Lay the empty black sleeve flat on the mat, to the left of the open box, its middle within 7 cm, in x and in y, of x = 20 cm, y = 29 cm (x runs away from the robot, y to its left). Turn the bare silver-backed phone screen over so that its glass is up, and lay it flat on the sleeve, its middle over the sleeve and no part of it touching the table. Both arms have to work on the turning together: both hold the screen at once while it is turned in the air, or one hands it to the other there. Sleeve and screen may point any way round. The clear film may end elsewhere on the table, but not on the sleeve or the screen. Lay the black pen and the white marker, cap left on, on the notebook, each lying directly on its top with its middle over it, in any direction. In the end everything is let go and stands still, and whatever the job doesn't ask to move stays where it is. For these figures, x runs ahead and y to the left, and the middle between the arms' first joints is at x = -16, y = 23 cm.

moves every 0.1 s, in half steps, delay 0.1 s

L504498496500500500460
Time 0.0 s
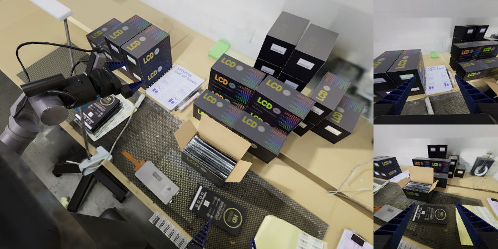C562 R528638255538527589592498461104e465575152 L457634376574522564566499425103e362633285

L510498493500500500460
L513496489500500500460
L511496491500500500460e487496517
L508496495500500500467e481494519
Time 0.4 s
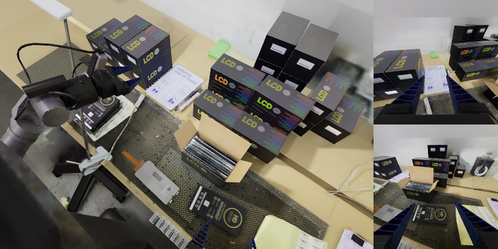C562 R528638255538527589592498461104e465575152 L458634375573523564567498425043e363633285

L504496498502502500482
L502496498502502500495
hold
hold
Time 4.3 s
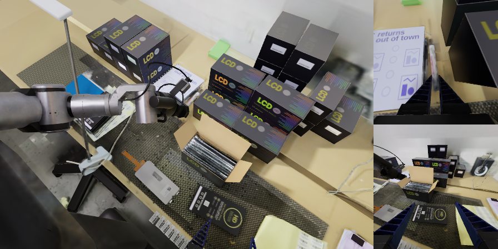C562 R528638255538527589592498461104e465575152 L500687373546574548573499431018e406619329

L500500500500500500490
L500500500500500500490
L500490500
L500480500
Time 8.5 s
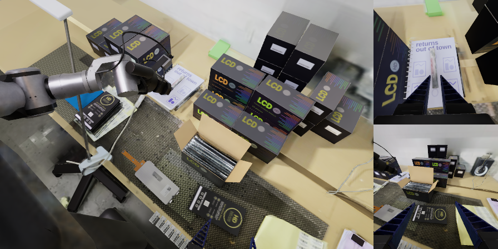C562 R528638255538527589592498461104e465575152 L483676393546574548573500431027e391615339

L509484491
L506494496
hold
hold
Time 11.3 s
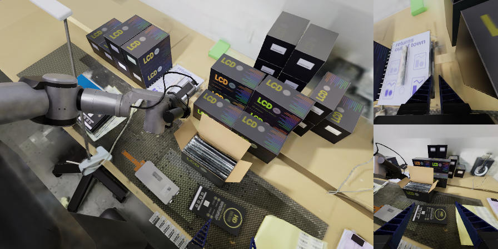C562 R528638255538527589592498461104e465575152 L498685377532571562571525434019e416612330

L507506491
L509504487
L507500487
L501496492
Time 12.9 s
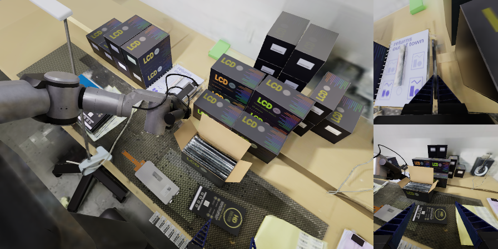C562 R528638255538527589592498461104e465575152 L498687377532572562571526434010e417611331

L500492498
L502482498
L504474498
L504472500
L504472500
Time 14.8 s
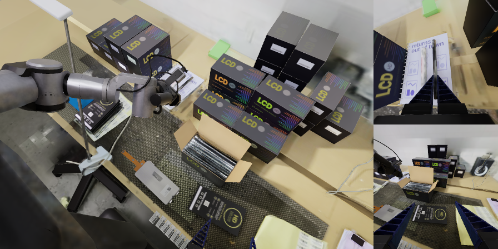C562 R528638255538527589592498461104e465575152 L488679387531572562571526434010e406609340

hold
hold
hold
L502504500
L502510500
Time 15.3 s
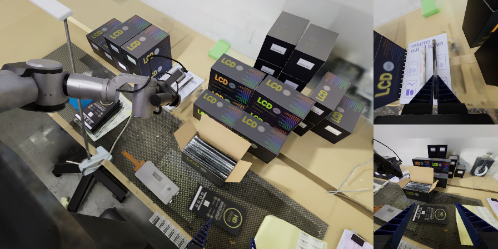C562 R528638255538527589592498461104e465575152 L488679387532572562571526434010e406609340

L500516500
L498516500
L498510500500500500514
L500504500500500500510
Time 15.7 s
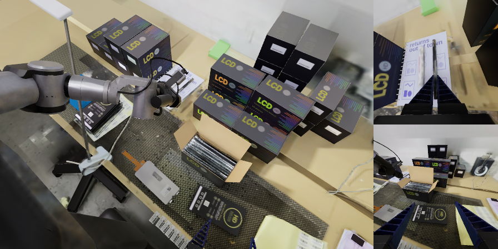C562 R528638255538527589592498461104e465575152 L488682387532572562571525434011e406610339

L500502500500500500508
hold
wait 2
L498492496
L495480492
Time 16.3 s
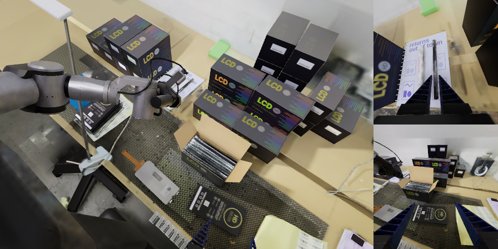C562 R528638255538527589592498461104e465575152 L488681386532572562571526434019e405609339

L497472492
L497470492
L498468494
L500468494
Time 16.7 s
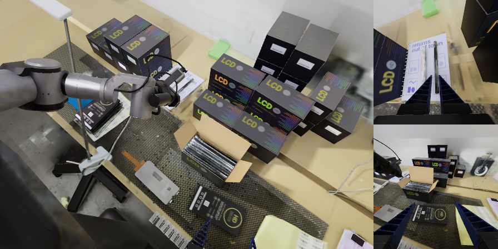C562 R528638255538527589592498461104e465575152 L487676385532572562571526434019e404608341

L500468494
L499470492
L500480496
L500492498
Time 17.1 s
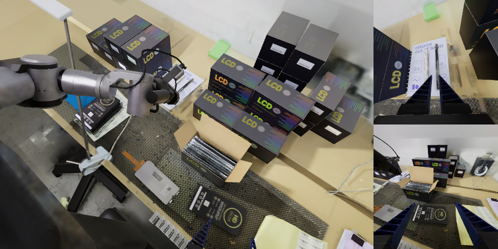C562 R528638255538527589592498461104e465575152 L487671383532572562571525434019e403607342

L500496502
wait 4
R502510504496488500500 L496488496500504496500
R503522508490478499500 L493478492501510490500
R507526508488472497500 L491476489501512486500
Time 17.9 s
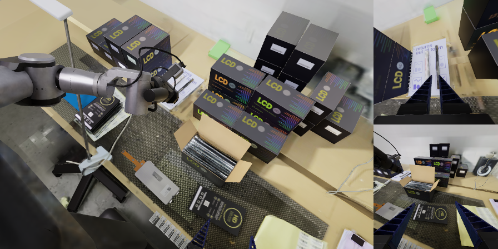C562 R528640255531530590595496469104e472573152 L486669383536570561569524432019e399606344

R507526508488472499500 L493476488501512486500
R509526507488472499500 L495474488503512486500
R507526508488472499500 L495474488503512486500
R507526508488472499500 L493476486501512486500
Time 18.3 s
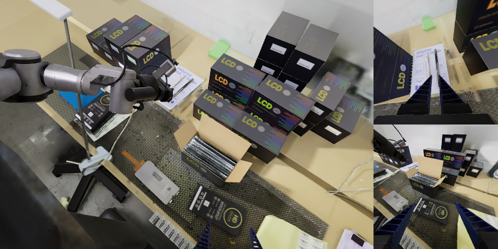C562 R529645257512538592599494489104e489569154 L485664382548565559566518427019e389606346

R505526508488472499500 L493474488501512486500
R507526508488474497500 L493474488503514486500
R507528508488474497500 L493474488503514486500
R507528508488472499500 L491476487501512488500
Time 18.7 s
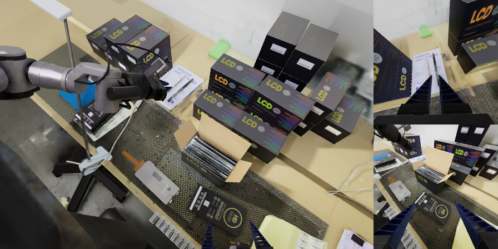C562 R529651259495546589599493509104e504566161 L483658380559559555560513421019e379604347

R506526506488472499500 L493474488501512488500
R506526506488472499500 L493474488503512486500
R506526506488472499500 L491474489503512486500
R509526507488474499500 L491476487501512488500
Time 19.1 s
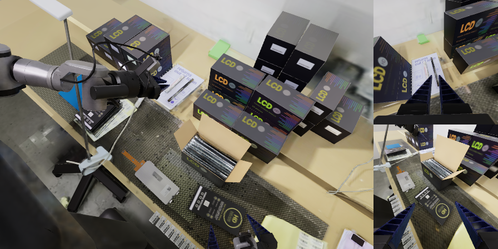C562 R530656260477553582595494530104e516565169 L482653378569552550554509417019e371602348

R509526507488474499500 L491474489501512486500
R507526508488472497500 L491474489501512486500
R507526510488472495500 L491476489501512488500
R505524512487474493500 L493474488503512488500
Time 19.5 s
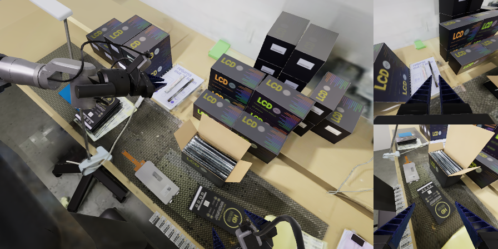C562 R530662261463561570587497549104e523568177 L480648376577545545548505412019e363599347

R505524512487474493500 L491476489503512486500
R503524510487474491500 L489476489501512486500
R501524510487474489500 L489476491501512488500
R499524510487474489500 L491474491503512488500
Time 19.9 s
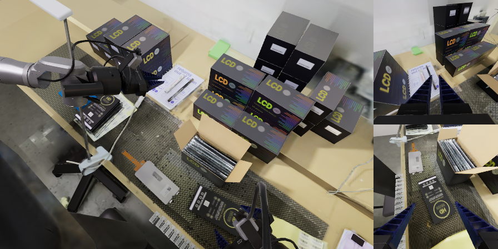C562 R530668263456570555576497565104e527573184 L478642374585536538540503408019e356598345

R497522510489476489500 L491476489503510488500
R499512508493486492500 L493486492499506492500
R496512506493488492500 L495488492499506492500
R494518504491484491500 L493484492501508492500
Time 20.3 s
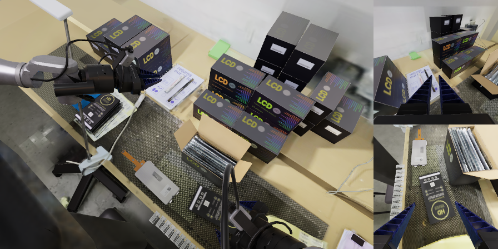C562 R530671264455577545567497574104e530576189 L477638372590529533535501406019e351597343

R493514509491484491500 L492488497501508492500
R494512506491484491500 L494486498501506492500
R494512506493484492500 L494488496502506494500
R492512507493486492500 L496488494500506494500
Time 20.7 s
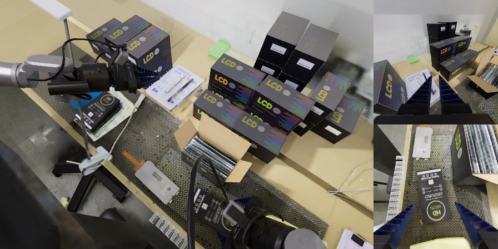C562 R529675265455583535558497581104e531577192 L476635371593524529530501404019e348598340

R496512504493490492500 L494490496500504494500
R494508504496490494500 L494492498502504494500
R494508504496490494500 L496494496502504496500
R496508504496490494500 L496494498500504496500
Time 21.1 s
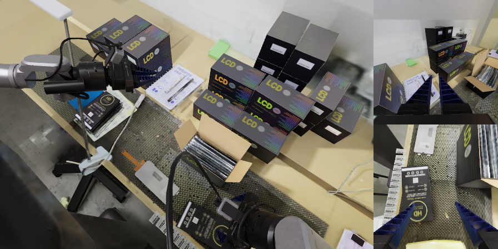C562 R529677265458586528552498585104e532579195 L475633371594520526527500404019e347599339

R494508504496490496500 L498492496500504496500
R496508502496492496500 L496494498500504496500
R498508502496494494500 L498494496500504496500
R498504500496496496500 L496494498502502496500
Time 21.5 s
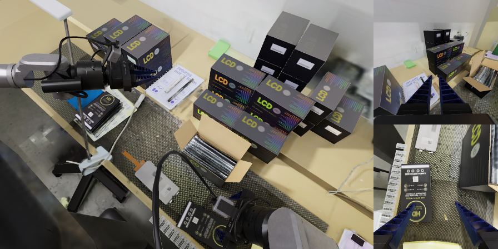C562 R529679266460589523547499588104e533580197 L475631370596517523523500403019e345599337

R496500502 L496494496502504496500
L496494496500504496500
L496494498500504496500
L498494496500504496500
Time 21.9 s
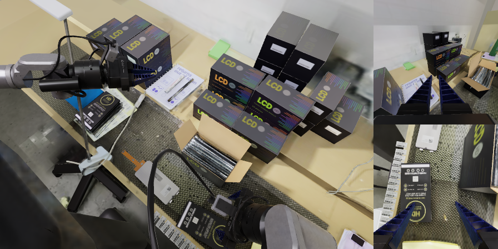C562 R528679266460589522546499589104e533580198 L474629369597514521521499402019e345600336

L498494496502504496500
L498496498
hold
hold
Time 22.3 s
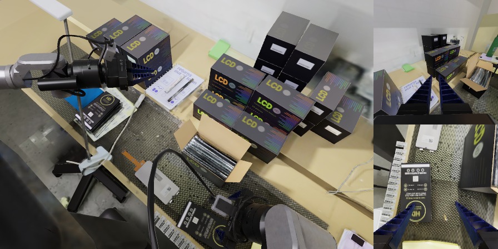C562 R528679266460589522546499589104e533580198 L474628369597513519519500402019e344601335

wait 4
R489500493
R481500485
R476502480
R476502480
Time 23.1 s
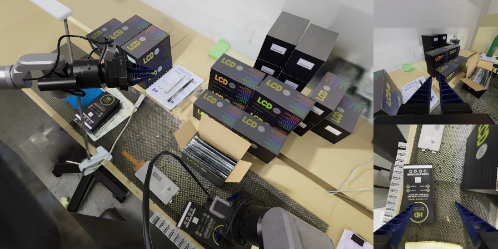C562 R526679264460589522546499589104e533579196 L474629369597513519519500402019e344601335

R476502480
R476502480
R476502480
R476502480
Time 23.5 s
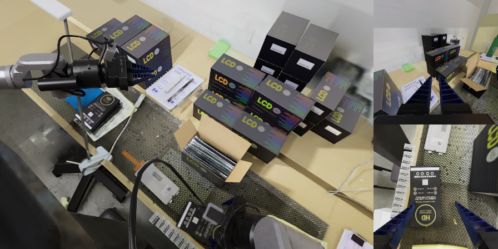C562 R521679260460589522546499589104e532577193 L474629369597513519519500402019e344601335

R474502480
R474502480
R481510483
R489518487
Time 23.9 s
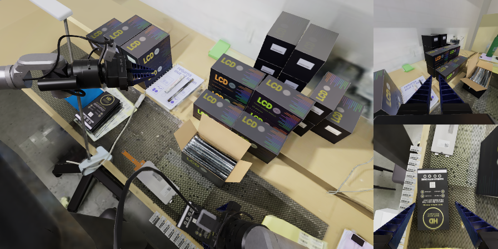C562 R517681256460589522546499589104e531575190 L474629369597513519519500402019e344601335

R493514492
R498516498
R500518502
R498518500
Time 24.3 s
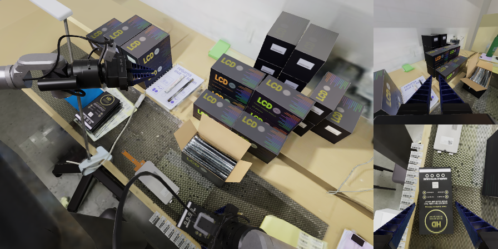C562 R516684256460589521546500589104e531577190 L474629369597513519519500402019e344601335

R500516500
R498516500
R500510502502500500472
R500504500502500500472
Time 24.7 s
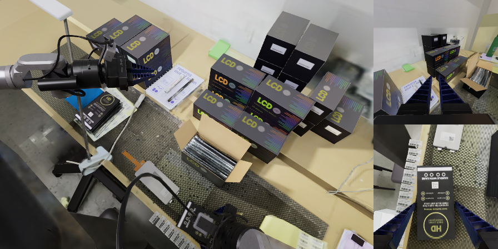C562 R516686256460589522546499589093e530579191 L474629369597513519519500402019e344601335

R500500500500500500483
R500500500500500500490
R500500500500500500490
R498500500500500500490
R500492502
R504482506
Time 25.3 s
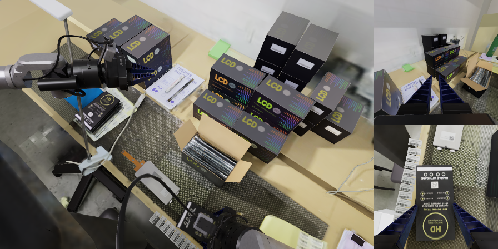C562 R516686256460589522546499589086e530579191 L474629369597513519519500402019e344601335

R507476508
R507474510
R505476508
R505476508
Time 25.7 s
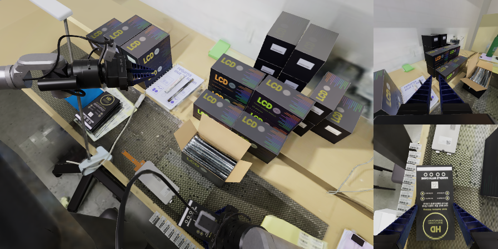C562 R518681257460589522546499589086e531577191 L474629369597513519519500402019e344601335

R502484506
R500494504
hold
hold
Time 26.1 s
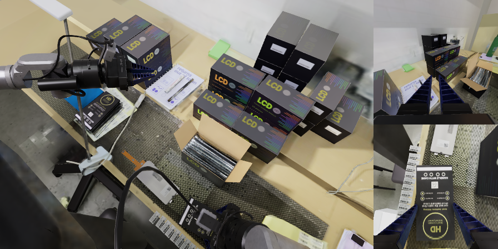C562 R518680258460589522546499589086e531576191 L474629369597513519519500402019e344601335

R492498503e500504502
R477500510498498504490e500514504
R453504520497498508490e499528512
R436506531494498506490e499540516
R423502540494498506490e495550520
